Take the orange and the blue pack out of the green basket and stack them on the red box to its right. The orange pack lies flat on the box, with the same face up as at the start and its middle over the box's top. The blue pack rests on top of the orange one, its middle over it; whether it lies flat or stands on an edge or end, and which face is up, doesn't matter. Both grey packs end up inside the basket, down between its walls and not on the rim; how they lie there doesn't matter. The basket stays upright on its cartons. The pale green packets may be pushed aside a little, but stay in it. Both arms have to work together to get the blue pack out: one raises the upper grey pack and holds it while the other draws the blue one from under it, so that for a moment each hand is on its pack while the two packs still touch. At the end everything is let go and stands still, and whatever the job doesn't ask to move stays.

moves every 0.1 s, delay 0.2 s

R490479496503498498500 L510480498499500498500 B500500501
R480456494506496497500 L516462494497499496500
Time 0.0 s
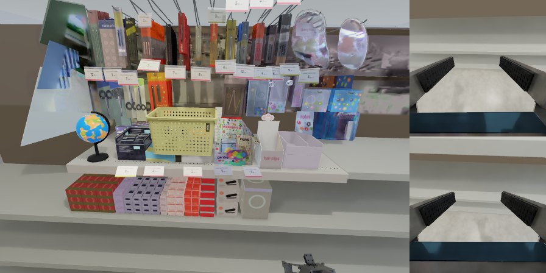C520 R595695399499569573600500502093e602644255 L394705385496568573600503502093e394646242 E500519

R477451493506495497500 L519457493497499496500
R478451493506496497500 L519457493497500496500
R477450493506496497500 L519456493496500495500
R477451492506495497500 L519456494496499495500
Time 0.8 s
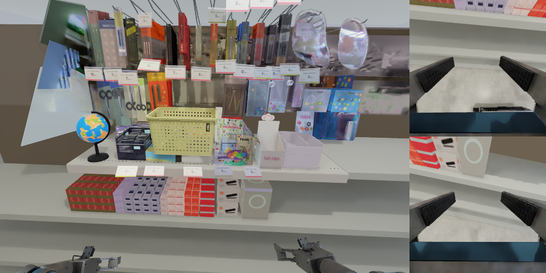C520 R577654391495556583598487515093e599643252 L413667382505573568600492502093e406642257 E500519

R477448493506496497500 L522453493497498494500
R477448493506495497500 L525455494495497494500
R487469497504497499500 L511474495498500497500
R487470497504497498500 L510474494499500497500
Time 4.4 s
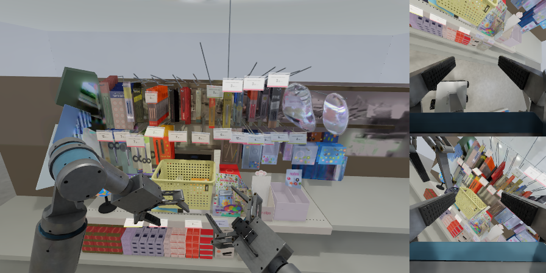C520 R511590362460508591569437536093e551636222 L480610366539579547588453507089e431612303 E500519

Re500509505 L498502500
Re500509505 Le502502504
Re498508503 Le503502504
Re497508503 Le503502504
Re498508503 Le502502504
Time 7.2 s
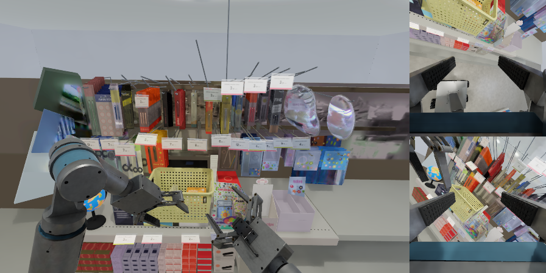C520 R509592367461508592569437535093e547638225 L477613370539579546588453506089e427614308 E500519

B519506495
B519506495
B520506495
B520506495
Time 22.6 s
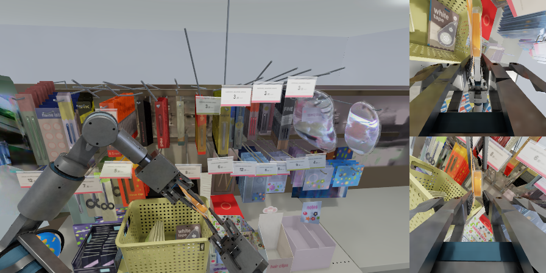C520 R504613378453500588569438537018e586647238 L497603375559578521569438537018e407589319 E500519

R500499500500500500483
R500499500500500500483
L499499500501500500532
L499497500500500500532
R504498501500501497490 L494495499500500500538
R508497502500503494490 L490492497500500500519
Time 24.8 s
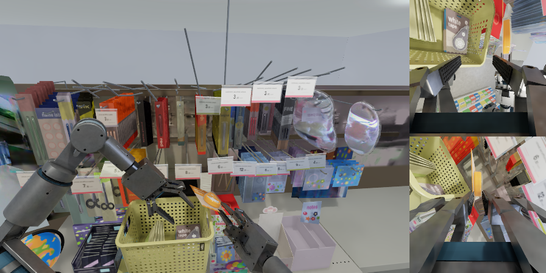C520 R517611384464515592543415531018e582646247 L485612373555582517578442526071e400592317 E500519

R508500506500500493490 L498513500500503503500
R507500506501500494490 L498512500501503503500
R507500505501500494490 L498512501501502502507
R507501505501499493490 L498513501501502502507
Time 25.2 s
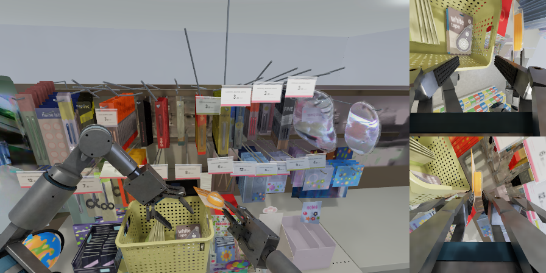C520 R520611386465517592535411530018e584645252 L485617373553583515581445521076e400594317 E500519

R508501506501499493490 L498513500501503502505
R508500506501500493490e502498508 L498514500500503502500
R507500506501500493490e500498507 L499513501500502502500
R506501506500500494490 L499512501
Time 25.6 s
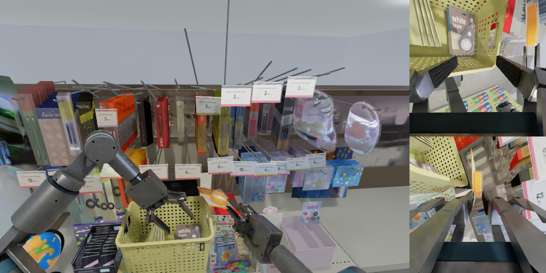C520 R523611389466519592524407528018e588645256 L484623373551585513583447516081e400596316 E500519

R506501507500500494490 L499513501501501501500
R507501508500500494490 L500514500
R507501507500500494490 L500513500500501501500
R507501507501500494490 L500512501500502501500
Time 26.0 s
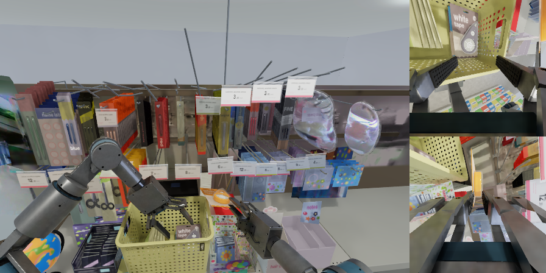C520 R526612392468522592515405527018e589644260 L484629374550586513585449515081e399598315 E500519

R505503509500500494490 L500512501
R504506511499500495490 L500512501500501501500
R504506512499500496490 L500512501
R504505511499500495490 L501512501e503508496
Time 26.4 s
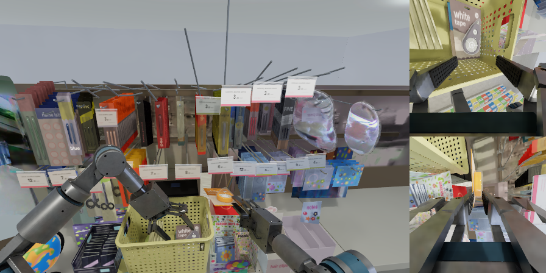C520 R528614396470524592507404528018e590643265 L484635374549587512586450512081e400600314 E500519

R503504510499500495490 L500512500501500501500
R502504508499500497490 L500508500
R502504508499500498490 L500506501
R501504508 L501506500500501500500
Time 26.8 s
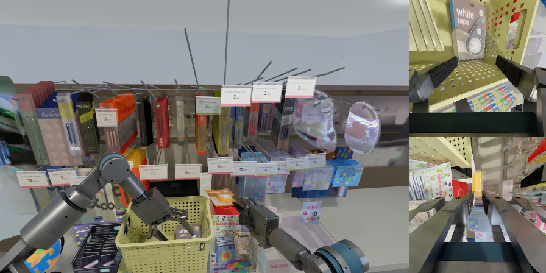C520 R530616400472528592501404529018e591641269 L484640374548587512586451512081e400602313 E500519

R500504507499501498490 L500506500
R500504507 L500505500
R500503506499500499490 L500504500
R501502505 L500504501
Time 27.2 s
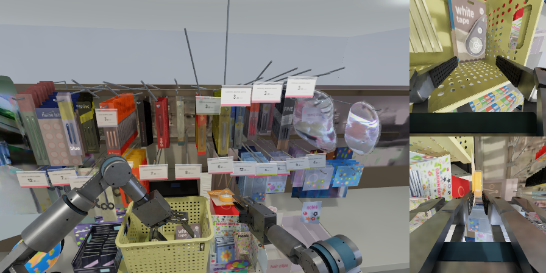C520 R530619403474530592499405531018e591641271 L484642374548587512586451511081e400603312 E500519

R501502505499500499490 L500503501
R500502505 L500503500
R500502504499500499490 L500503500
R500502503 L500502500500501501500
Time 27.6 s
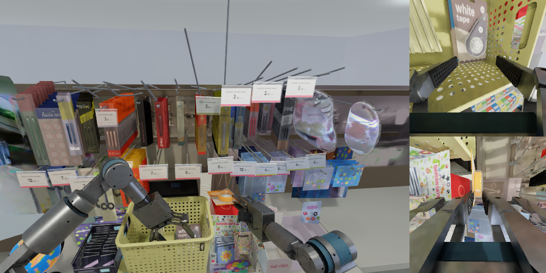C520 R531620406474531591498405532018e590640273 L485644374548587512586451511081e400604312 E500519

R500501503 L500502500
R500502503500500499490 L500502500
R500502503 L500502500
R500501503499501499490 L500502500
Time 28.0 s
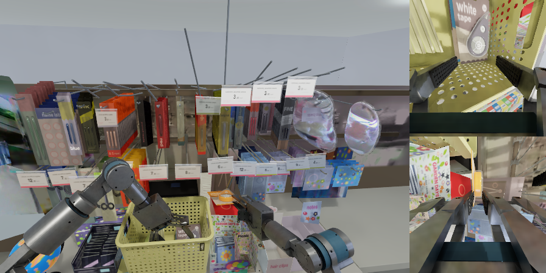C520 R531621407474532591496406533018e590639274 L484645374547587511587452510081e400604312 E500519

R500501503 L500502501
R500501503 L499502501
R501502503499500499490 L500502500
R500501503 L500502500
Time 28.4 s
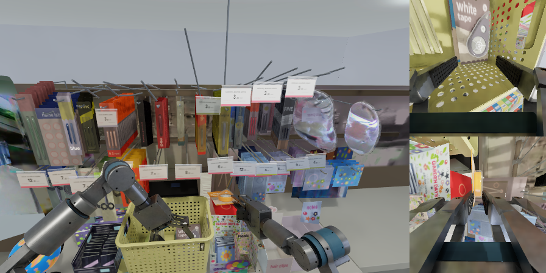C520 R531622408475533591496406533018e589639275 L484646375547587511587452510081e400605312 E500519

R500501503 L500502500
R500501502
hold
hold
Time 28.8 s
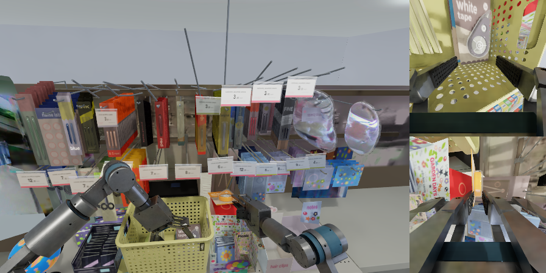C520 R531623410476534591495406534018e589638276 L485647375547587511587452510081e400605311 E500519

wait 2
R500502501 L500506500501500501505
R500503502 L501512500500500501505
R500503502500501499490 L502513500
R499504501 L501513500500500501500
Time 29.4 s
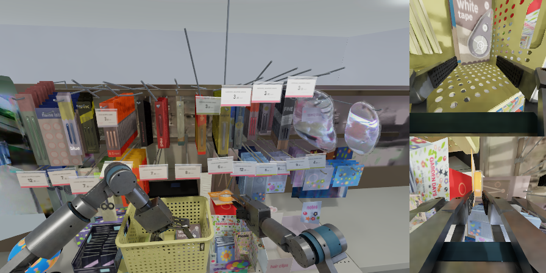C520 R531623410476534591495406534018e589638276 L485650375546588511587452510084e400606311 E500519

R499504501 L501513500
R500502501 L501509500
R500502501 L501509500
R500504502 L500512500
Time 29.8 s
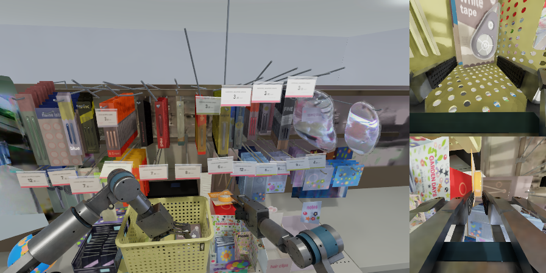C520 R530624411477534591494406534018e589638276 L485655375546588511588453510084e400608310 E500519

R499504502500501500490 L500513500
R499505502 L500513500
R499503501 L500510500
R500503500 L501506500
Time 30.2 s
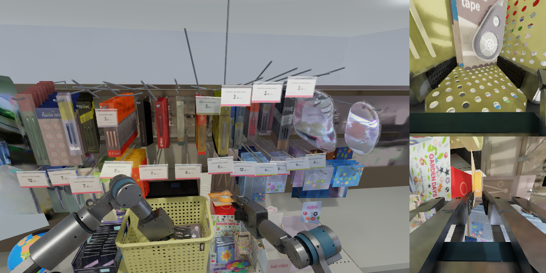C520 R530626412477534591494406534018e589638276 L486660375546588511588453510084e401610308 E500519

R501503500 L503505500
R500499502494501500526 L499501500501500495488
R499494504488501499526 L494495499501500491488
R498495505487500498531 L491496498500500488479
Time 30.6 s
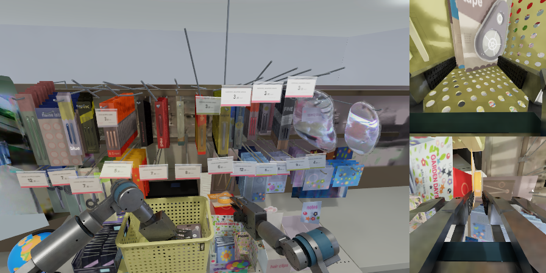C520 R530628412478538590494407537021e587637278 L487661375549586513586450508084e399613306 E500519

R499497505489500498515 L491497498501500486486
R499498501489500499511 L493497498501499492487
R500498498489500499506 L497495499500500498494
R501494494494500499500 L497494499500501500488
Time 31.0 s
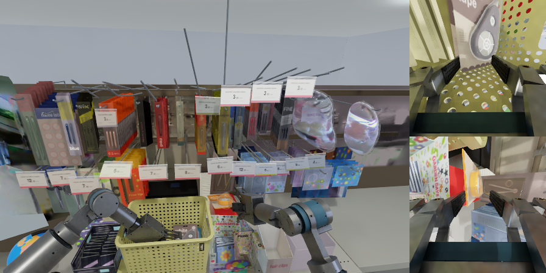C520 R530627413479554582492416554053e582630289 L483659375562577514577436508063e392618301 E500519

R502491491498500499500 L495494499500500500489
R503492489 L495494500500500500491
R502495493499500500500 L497497499500500500493
R502494493 L499497499500500500487
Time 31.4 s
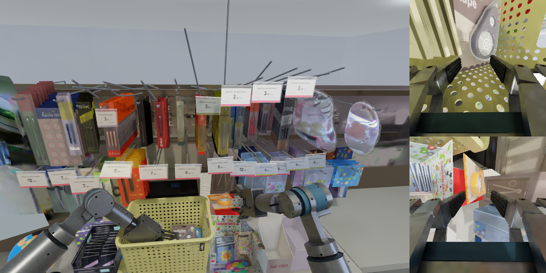C520 R530625410480559578491420559056e580625294 L482658374563577513577436508056e391618300 E500519

R503492490 L499497500500500500490
R503492489 L498497500500500500493
R503492490e505498503 L498497500
R503492490e505498503 L498497500
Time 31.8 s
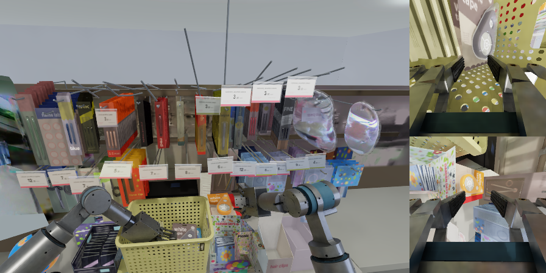C520 R531621406480560578491420559056e580625294 L481656374563577514576436507047e390618300 E500519

R504491489 L498497499
R503491489 L498497499500500501506
R502493491 L499498500
R500495494497505505500 L498492500500500500490
